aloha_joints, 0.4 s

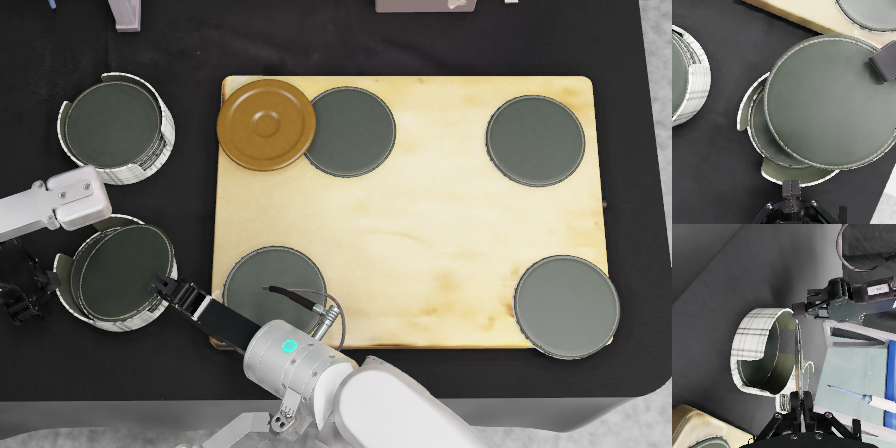R joints -2 51 -38 -120 -56 -10 15, 328 -19 87, 47 78 -41, 21 35 91, 3. L joints -96 43 123 -112 -87 46 8, 340 108 44, 11 -24 -97, -90 -43 0, 0. Camera 157 -201 873, 29 3 -96, 3 -100 -2
[-1.675, 0.745, 2.155, -1.950, -1.525, 0.800, 0.137, 0.00, -0.029, 0.891, -0.669, -2.091, -0.986, -0.174, 0.269, 0.05]

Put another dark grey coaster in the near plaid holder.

[-1.675, 0.745, 2.155, -1.950, -1.525, 0.800, 0.137, 0.00, 0.019, 0.846, -0.695, -2.068, -0.994, -0.200, 0.301, 0.00]
